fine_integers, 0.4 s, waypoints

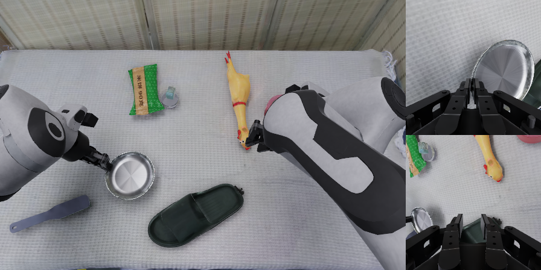R 458 -158 206, 12 44 -89, -22 -86 -45, 28. L 438 238 77, -12 -37 -92, -29 -87 39, 6. Camera 208 -28 863, 38 0 -92, 1 -100 1
45772,-15842,20602,-26552,3375,-875,2785,43773,23784,7710,27048,-4408,-850,589

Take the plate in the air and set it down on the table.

45720,-12604,19613,-26552,3368,-866,2795,47111,14446,13635,27043,-4413,-897,34
